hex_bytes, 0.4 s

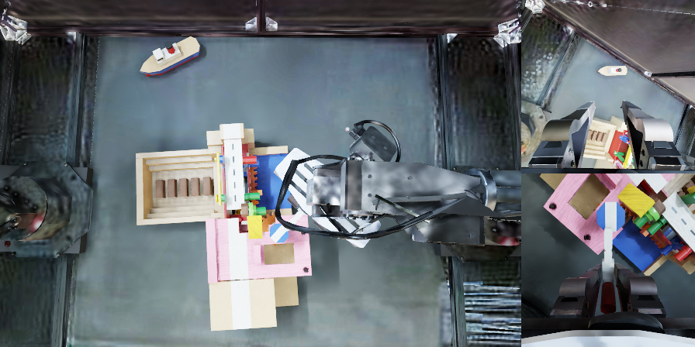R 78 491 9, -5 100 -4, -73 0 69, 13. L -358 304 199, 25 86 44, 82 -43 38, 32. Camera 699, 0 99 12, 100 0 0

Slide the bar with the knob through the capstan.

7EA80E82B80D805804FFF80080080080080080078A
